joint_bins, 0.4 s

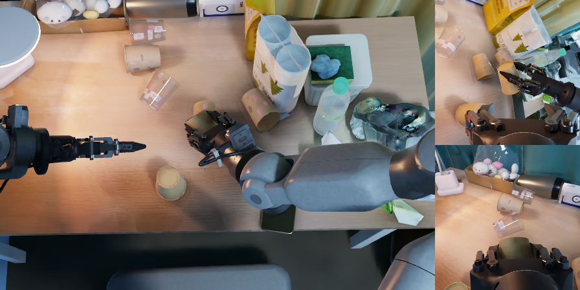R joints 34 54 -108 108 108 11 29, 540 -26 155, 62 42 -66, 53 -85 -5, 55. L joints -43 -29 102 -100 -129 31 18, 450 102 263, 17 -81 -57, -25 -59 77, 88. Camera 111 -51 1336, 30 -1 -95, -4 -100 0

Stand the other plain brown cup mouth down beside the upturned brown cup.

124 123 120 139 101 149 131 139 128 128 128 128 128 128 128 254
